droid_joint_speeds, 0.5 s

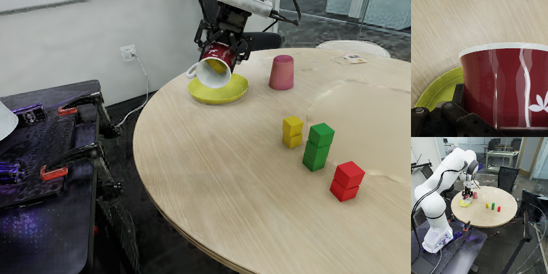R joints -20 50 38 -99 -31 109 -34, 511 123 103, -45 -12 -88, -83 43 36, 83. Camera 306 -496 375, 20 77 -61, 95 -31 -9

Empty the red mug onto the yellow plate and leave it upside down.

[0.17, 0.32, 0.07, 0.47, 0.11, -0.17, -0.30, 0.51]
